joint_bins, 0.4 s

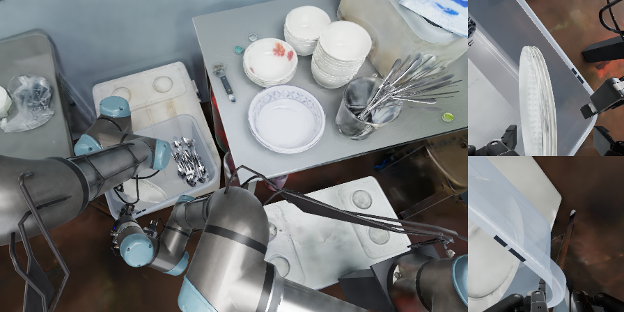R joints 141 -5 68 -192 -104 -9, 474 300 -273, 57 32 -75, -73 62 -29, 25. L joints 59 -31 87 -123 -87 -83, 564 229 -209, -31 25 -92, -72 57 40, 88. Camera 148 -4 756, 37 -13 -92, -32 -95 0

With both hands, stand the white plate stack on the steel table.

128 128 128 128 128 128 1 128 129 128 127 128 128 255
